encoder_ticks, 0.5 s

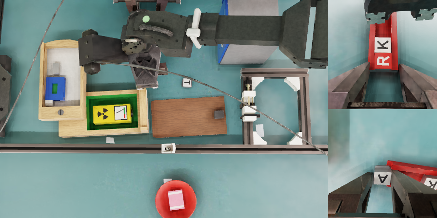R joints -9 45 -27 1 72 -16, 86 65 17, 0 -1 -100, 99 11 0, 18. L joints 40 52 -19 -38 96 140, 174 65 13, -79 0 -61, 1 100 -1, 32. Camera -162 14 804, 18 1 -98, 1 -100 -1
1943,2563,1744,2056,2862,1870,18,2500,2644,1829,1616,3140,3646,32

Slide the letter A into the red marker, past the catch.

1922,2564,1743,2054,2851,1926,0,2500,2648,1829,1620,3132,3645,0
